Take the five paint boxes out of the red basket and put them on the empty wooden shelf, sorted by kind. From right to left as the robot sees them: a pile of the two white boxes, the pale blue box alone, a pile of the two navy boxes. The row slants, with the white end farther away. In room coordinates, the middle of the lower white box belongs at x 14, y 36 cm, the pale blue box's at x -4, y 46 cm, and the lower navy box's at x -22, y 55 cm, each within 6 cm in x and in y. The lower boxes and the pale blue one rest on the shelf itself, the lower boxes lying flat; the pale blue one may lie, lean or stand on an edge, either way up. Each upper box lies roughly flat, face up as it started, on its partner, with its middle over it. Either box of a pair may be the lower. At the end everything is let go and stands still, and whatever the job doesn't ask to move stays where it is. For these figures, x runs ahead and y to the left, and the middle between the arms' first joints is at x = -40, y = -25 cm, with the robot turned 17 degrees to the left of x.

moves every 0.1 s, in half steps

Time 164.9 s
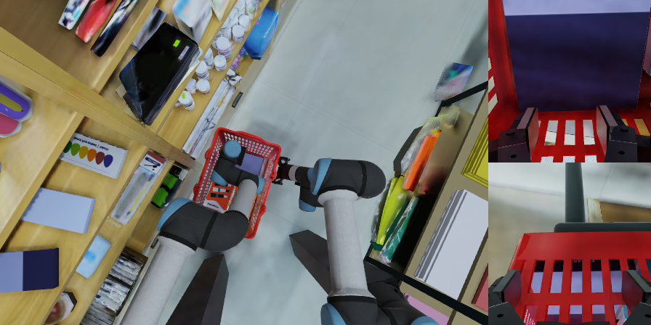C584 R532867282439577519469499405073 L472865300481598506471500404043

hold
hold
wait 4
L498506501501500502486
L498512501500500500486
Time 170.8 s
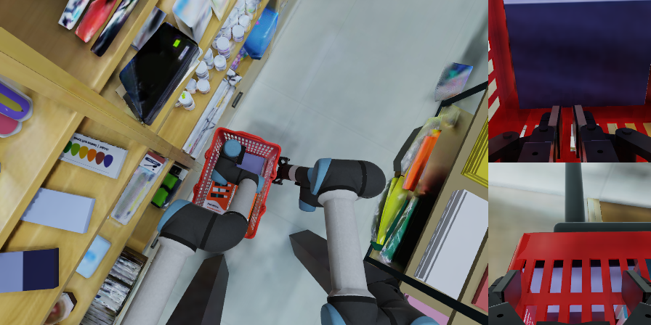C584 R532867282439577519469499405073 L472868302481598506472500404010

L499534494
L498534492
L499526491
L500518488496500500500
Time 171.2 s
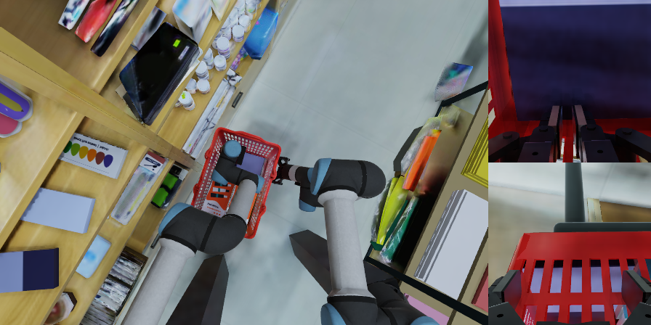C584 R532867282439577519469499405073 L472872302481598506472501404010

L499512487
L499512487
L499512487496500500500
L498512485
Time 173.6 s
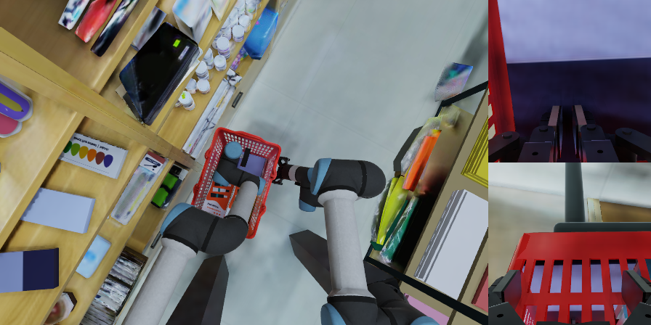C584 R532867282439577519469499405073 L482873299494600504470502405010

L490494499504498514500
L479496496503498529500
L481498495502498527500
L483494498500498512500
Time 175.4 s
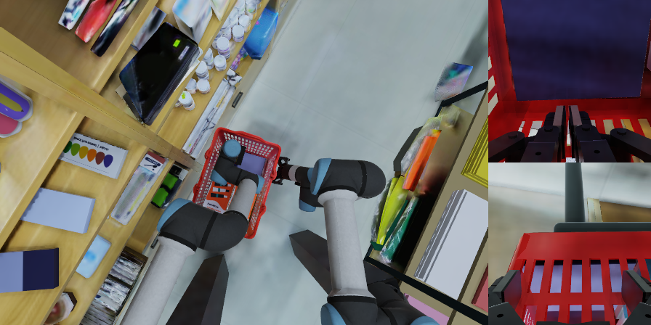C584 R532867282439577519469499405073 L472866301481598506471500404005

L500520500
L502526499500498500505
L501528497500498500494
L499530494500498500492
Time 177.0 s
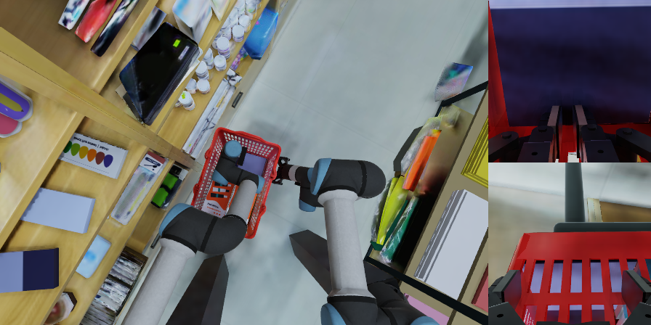C584 R532867282439577519469499405073 L474873300484599504472499404010

L514506492501502495500
L513506495500502496500
L515506494497502495500
L514508492497502495500
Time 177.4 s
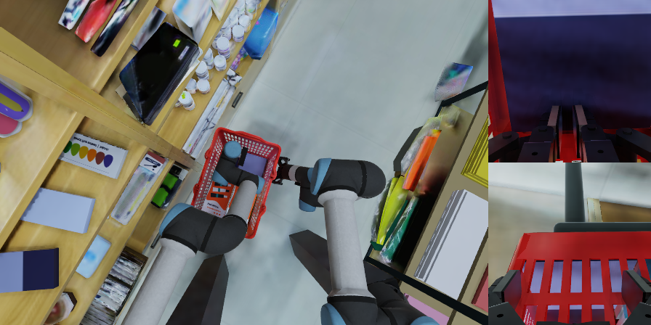C584 R532867282439577519469499405073 L477873300487599505471500404010

L513508490500502496500
L513508490
L512506489500502496500
L515506489
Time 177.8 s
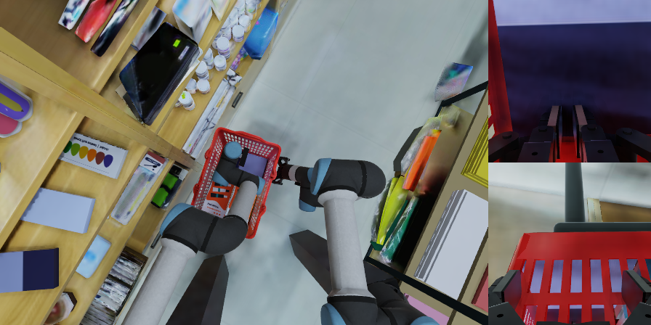C584 R532867282439577519469499405073 L479873300489599505470502405010

L514506488497500495500
L510500494500500496500
L506494499502500496500
L495488503503500501500
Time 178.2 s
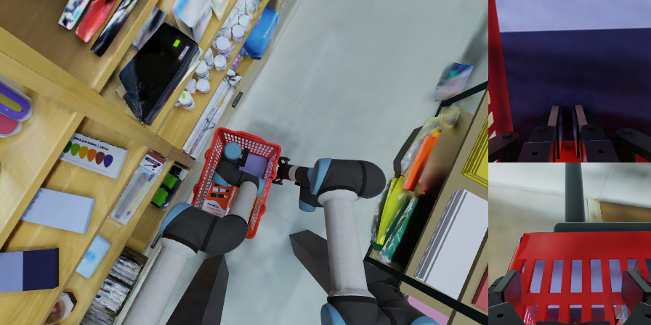C584 R532867282439577519469499405073 L480873300491599506470503405010

L486484504501500506500
L479484503501500509500
L476482502501500509500
L477482504501498509495
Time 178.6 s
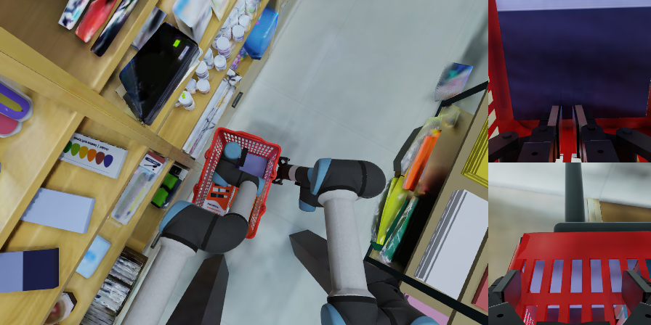C584 R532867282439577519469499405073 L476870300486599506470502405010

L475480505500498507495
L475480505501498509494
L475480505500500507500
L483488503500500507500
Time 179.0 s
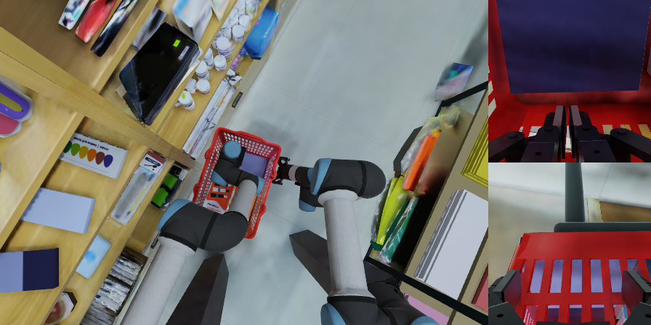C584 R532867282439577519469499405073 L472867301481598506471500404004

L494494501
hold
hold
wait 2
L501506502
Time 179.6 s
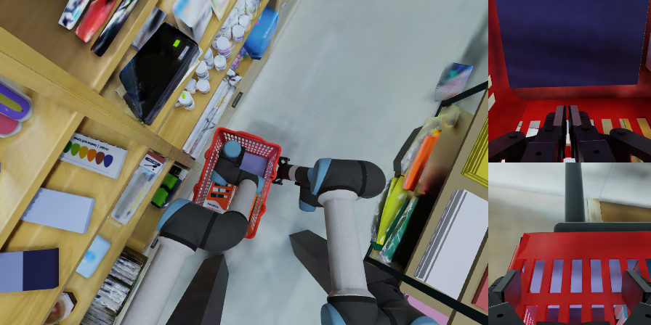C584 R532867282439577519469499405073 L471867301480598506471500404004

L501514502
L500520500
L498524497
L497526495
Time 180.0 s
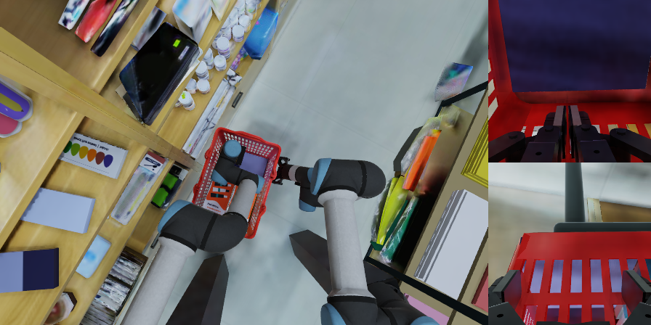C584 R532867282439577519469499405073 L472869302481598506471500404004

L497528495
L498528492
L498528492
L498530492
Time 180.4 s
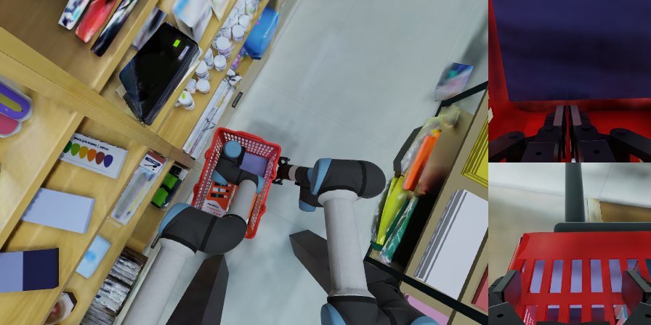C584 R532867282439577519469499405073 L472873302481598506471500404004

L496530493
L496530493
L497530490
L499524491495506496496
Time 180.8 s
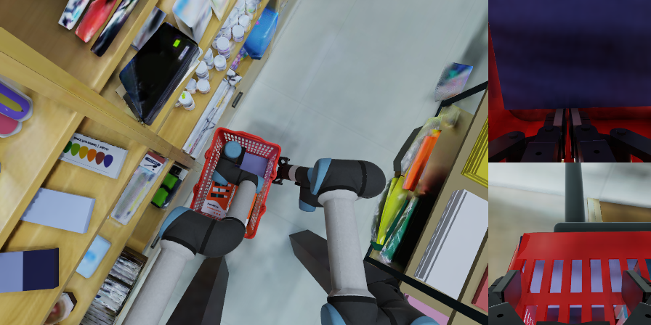C584 R532867282439577519469499405073 L472876302481598506471500404004

L504516491493512492514
L504510491494510494500
L503510489
L504508491499500498492
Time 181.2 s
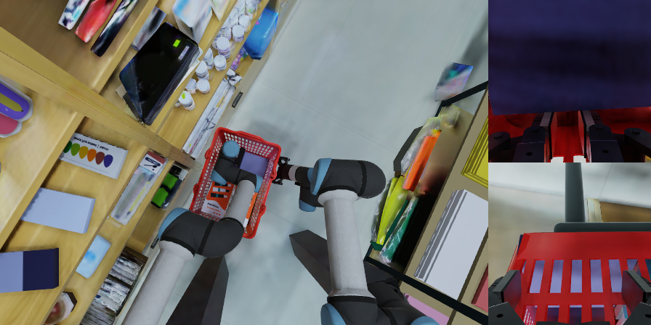C584 R532867282439577519469499405073 L472877302483598505467499406018

L507506492499500498486
L508502493499502498486
L509498492
L510494494499506498500
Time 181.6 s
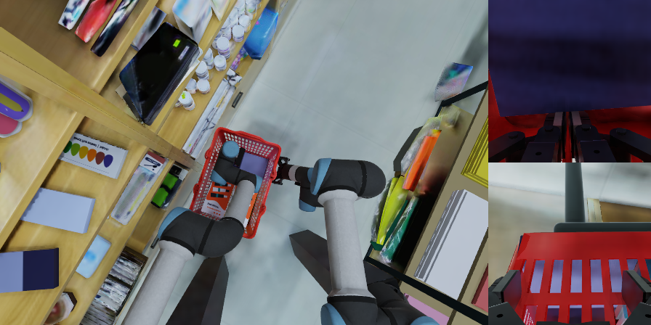C584 R532867282439577519469499405073 L472877301484599505466499406004

L510494494499506498500
L513486495501510497500
L513478495501510495496
L516472495501510495514
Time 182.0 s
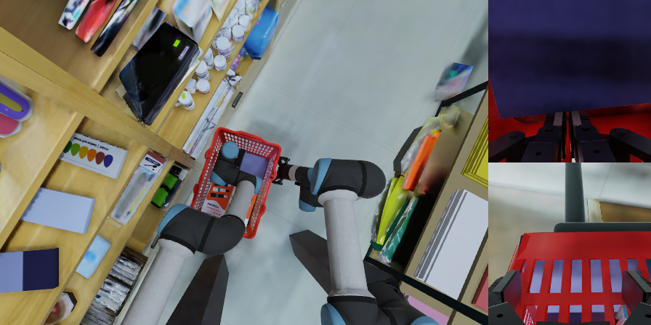C584 R532867282439577519469499405073 L472873301485599507462501408003

L514472496502508496500
L513472495503508498510
L513470495507506496500
L514468496507506496500
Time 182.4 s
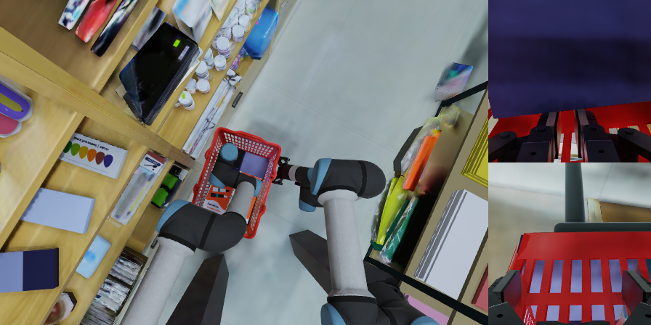C584 R532867282439577519469499405073 L473868301487599511459504409012

L511470496509506495506
L511470496510506497514
L510470494511506496514
L513468495515506494516
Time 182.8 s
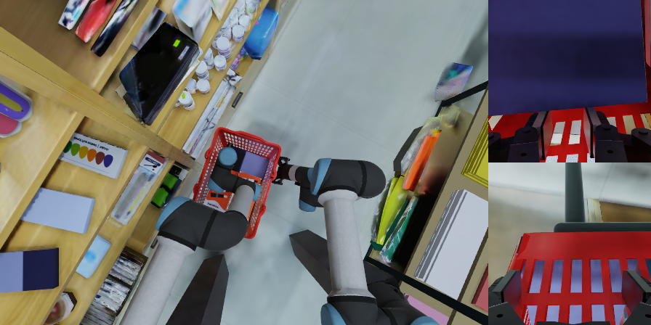C584 R532867282439577519469499405073 L473863300489598517456511411025

L515468494519508493509
L516468495523508492515
L518470494526508492508
L520470495528506489512
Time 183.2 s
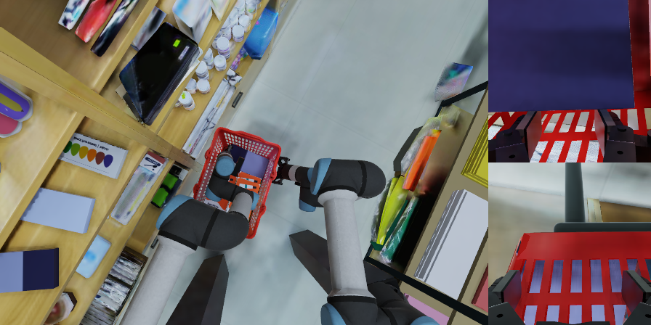C584 R532867282439577519469499405073 L474857299494595532454526415041

L522472494530504485506
L522472494524500482508
L522476490516496479500
L518478487502492471500
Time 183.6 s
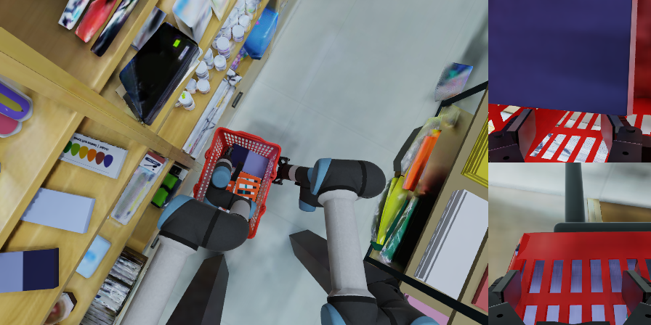C584 R532867282439577519469499405073 L477852298504589545459542419049

L517476490495490464500
L518474494490494459506
L520472498491498464506
L523472503491502468515
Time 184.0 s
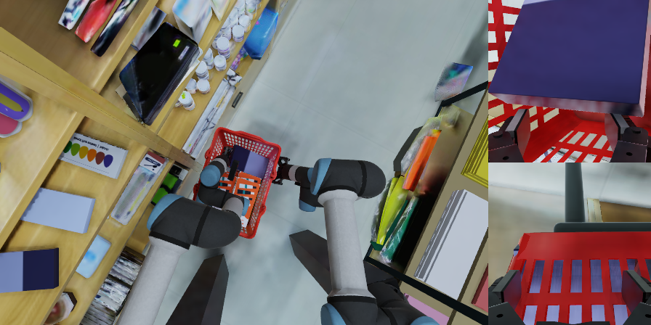C584 R532867282439577519469499405073 L480848297523589541472546416054

L522474506492502470509
L523478508496508477516
L526480508500514484508
L528484509503522494512
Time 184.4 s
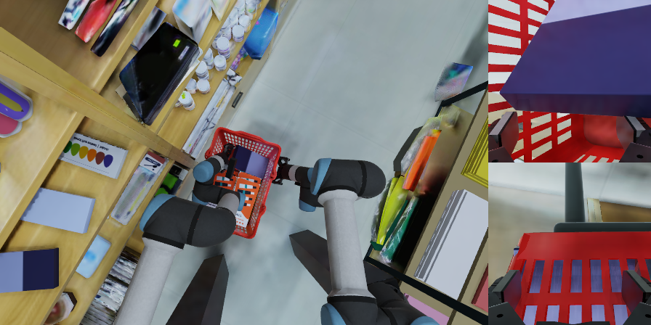C584 R532867282439577519469499405073 L484844298536586537473547416070

L528486509508526498506
L529486506509530499508
L530486504510534501500
L530490499507538505500
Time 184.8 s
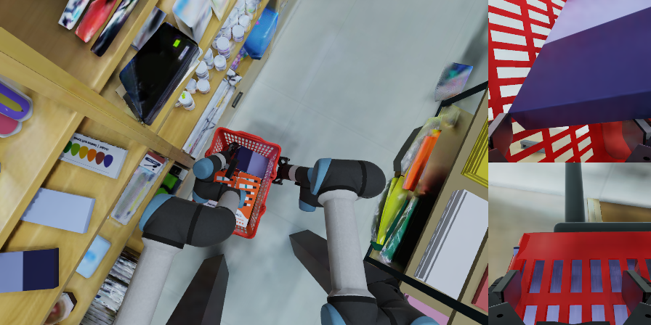C584 R532867282439577519469499405073 L489842299543584533458551425079

L530492499507540508500
L530492496507542508500
L529492495506542506500
L528492493506544506500
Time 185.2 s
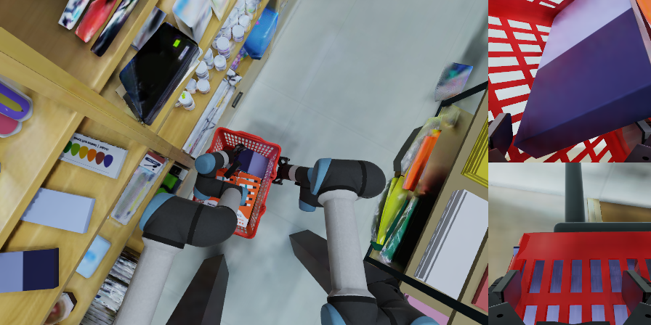C584 R532867282439577519469499405073 L494841297547585524438551441079

L527494491506544506500
L525494491506542506500
L522494490505540504500
L516494495504528502500
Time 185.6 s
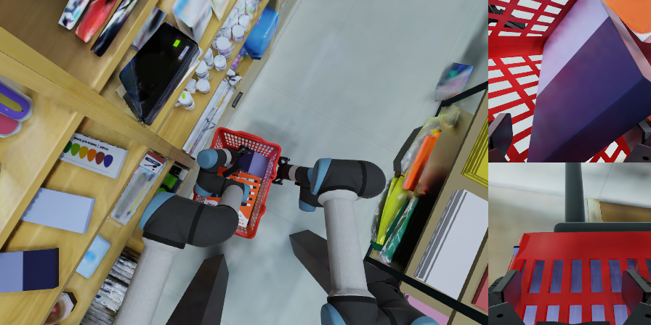C584 R532867282439577519469499405073 L498840295549586515423550460079

L515494494504528500500
L514494492504526500500
L514494492504528500500
L510494494503526501500
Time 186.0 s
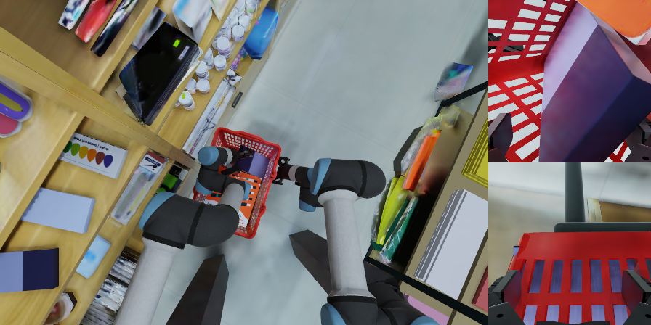C584 R532867282439577519469499405073 L500840293550586508418550474079

L508494493503528501500
L507492492504528500500
L504492495504518500500
L504494495504516500494
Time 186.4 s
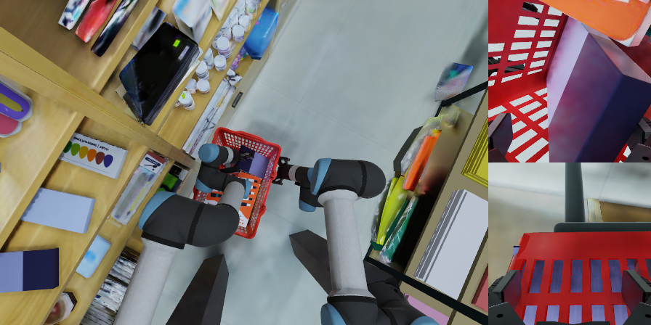C584 R532867282439577519469499405073 L501839291551586503415551488079

L501496495502518499494
L503496494502522499494
L501494495502520499500
L502494499503514501500
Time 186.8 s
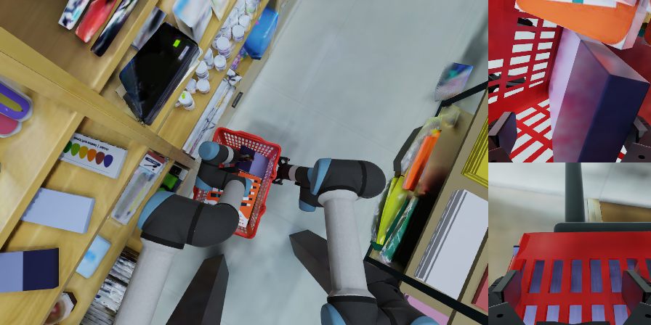C584 R532867282439577519469499405073 L501839290551586497414551498073

L502494499502514499494
L501496497502514499494
L501496497502516499494
L501496497502514499500
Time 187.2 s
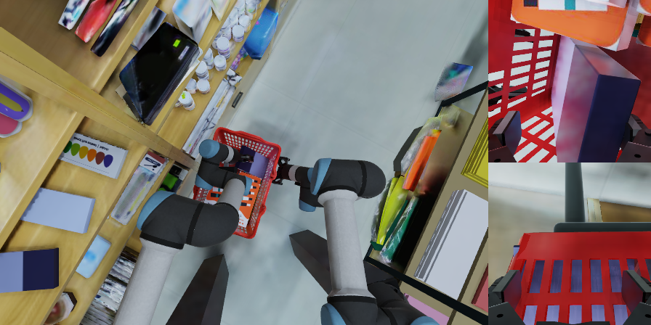C584 R532867282439577519469499405073 L501839289551586494414551506067

L499496498502514499500
L499494498502514499500
L500494500503514498493
L500494500502514496493
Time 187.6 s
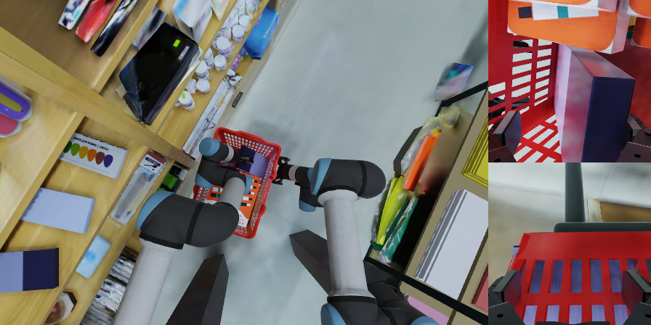C584 R532867282439577519469499405073 L501838288550586490415551514063

L499496498502516496493
L497496499501518497500
L499496498502518499500
L498494501502512499500
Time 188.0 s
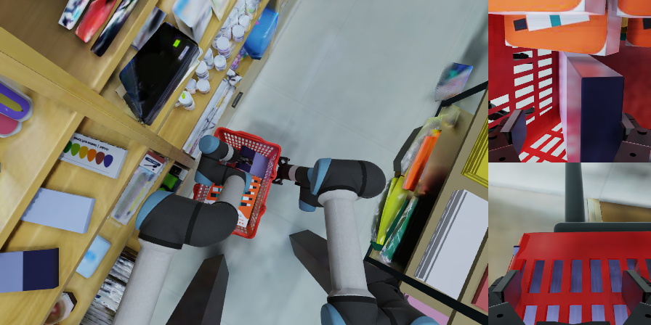C584 R532867282439577519469499405073 L500838287550585485418552523060

L499496503502504499460
L499496503500500500460
L501498502500500500460
L500500500500500500460
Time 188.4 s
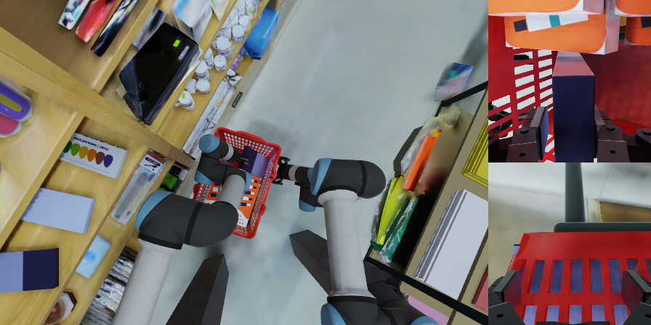C584 R532867282439577519469499405073 L500837287550585485418552524025

L501500502500500500471
L500500500500500500479
L500502500500500500479
L500502500500500500479
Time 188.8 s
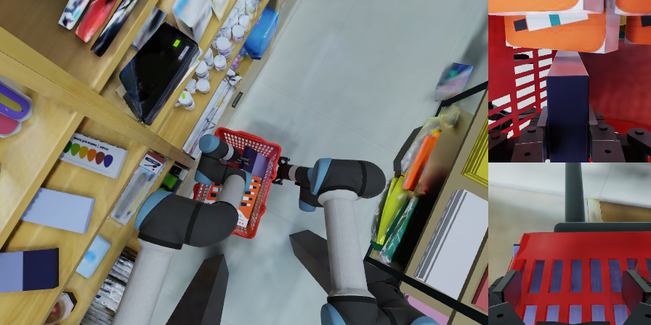C584 R532867282439577519469499405073 L500837287550585485418552524021

hold
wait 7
L500496500
L499484505498496504490
L496462514493492508490
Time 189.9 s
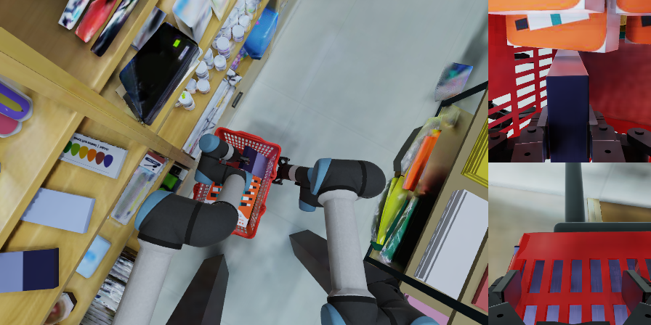C584 R532867282439577519469499405073 L500836288549586485417551523021

L495436524490486515490
L495410531488482519490
L491386533486476524490
L486364531485472530490
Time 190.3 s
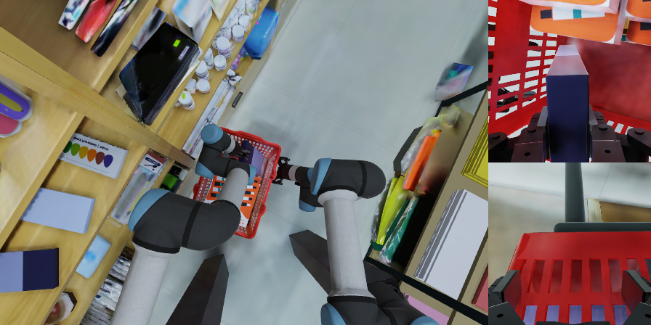C584 R532867282439577519469499405073 L498821292540590483409542508021

L480342525485468534490
L474324515484466537490
L465308504485462538490
L456294488485460543490
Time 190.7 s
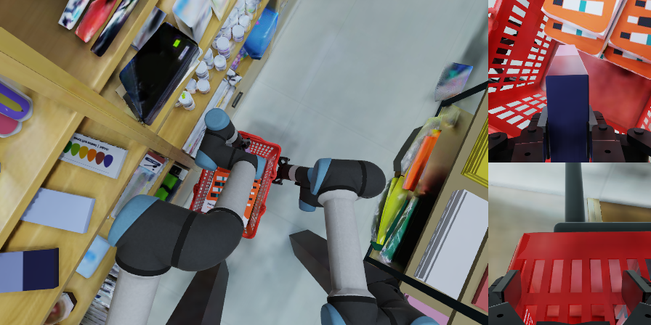C584 R532867282439577519469499405073 L493790294522595480403519484021

L447282473489458545490
L436272454492456551490
L426266436497456550490
L415266417500456553490
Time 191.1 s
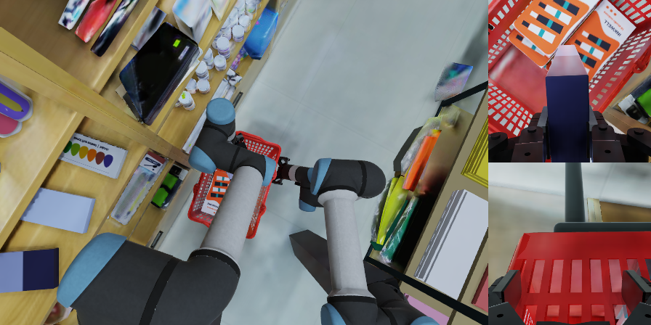C584 R532867282439577519469499405073 L481750285497597477410487457021

L405268400505456553490
L396274384510456554490
L387282371514458552490
L382298363518460552490
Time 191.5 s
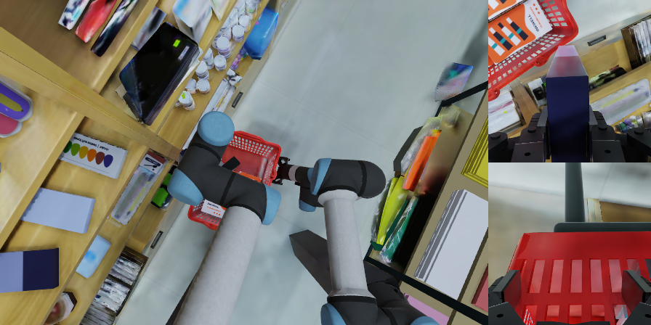C584 R532867282439577519469499405073 L461711264471593478434464434021

L376314357522462550490
L374332353526466550490
L374350353527468547490
L376370357530472545490
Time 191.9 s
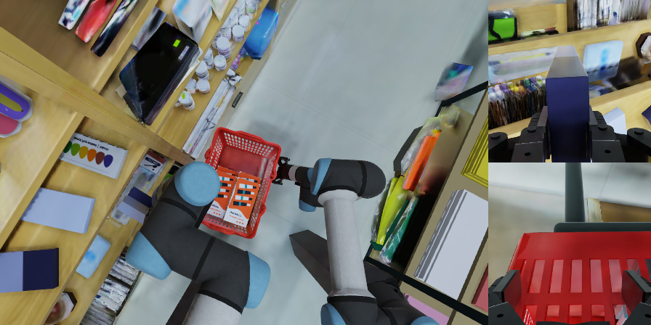C584 R532867282439577519469499405073 L439681238447583483462459417021

L381388365530476540490
L385408372533480537490
L395424385531482533490
L403440396531486530490
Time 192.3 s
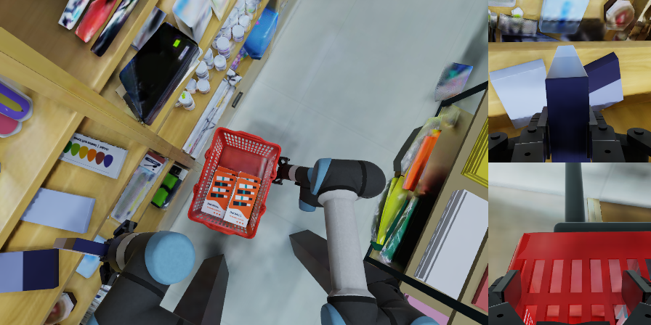C584 R532867282439577519469499405073 L418665215431572490482470406021

L416454410529488527490
L426466423526492522490
L438476436522494518490
L450484450518496515490
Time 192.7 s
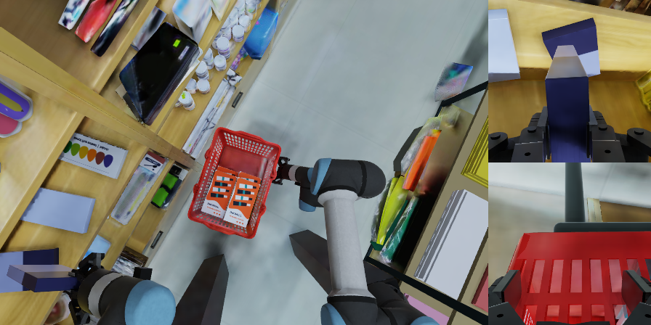C584 R532867282439577519469499405073 L405659202422563497491483402021

L466490464513496511490
L478494478508498507490
L490498490
L495500496
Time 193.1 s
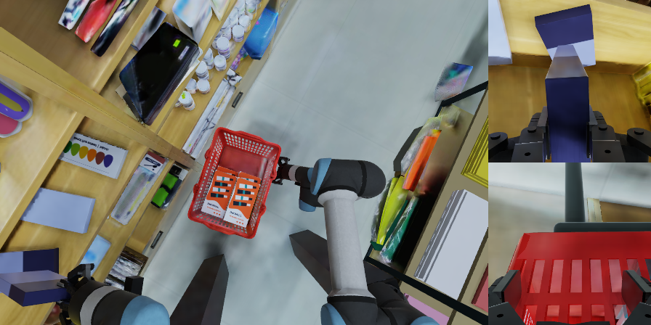C584 R532867282439577519469499405073 L402657198420560499493488401021

hold
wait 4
L499502503503498501490
L497508511508496502490
L491518524518490503490
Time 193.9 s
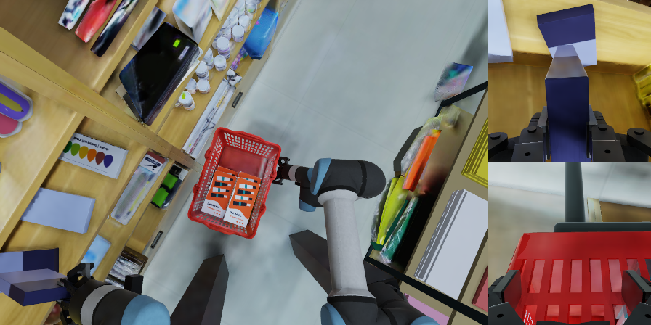C584 R531867282439577519469499405073 L401658199419559499494491401021

L483530535526484506490
L474540543535476508490
L465548548542472508490
L454554549548470512490
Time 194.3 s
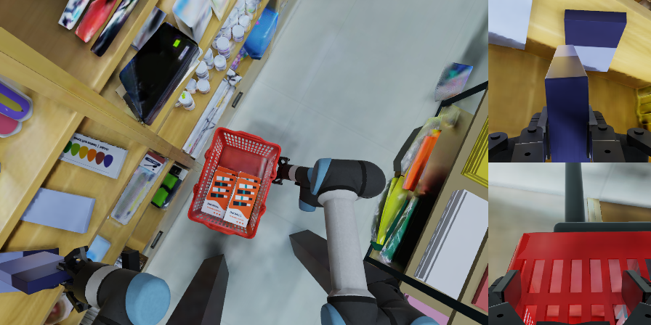C584 R531867282439577519469499405073 L397665207417555501509514401021

L446560547554468513490
L438564540557464515490
L427566530562462515490
L420566518565462516490
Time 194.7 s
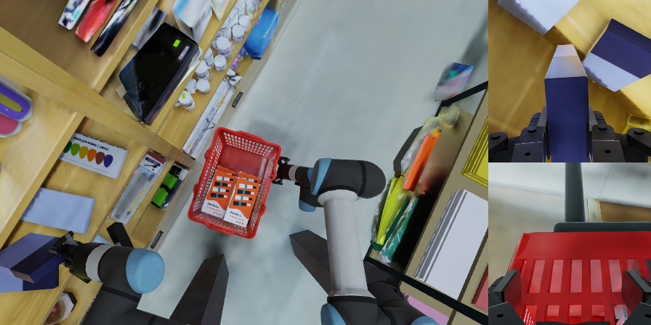C584 R531867282439577519469499405073 L385677214412547501526550417021

L415564505566464518490
L415558493565466520490
L413554481563466521490
L418548469560468521490
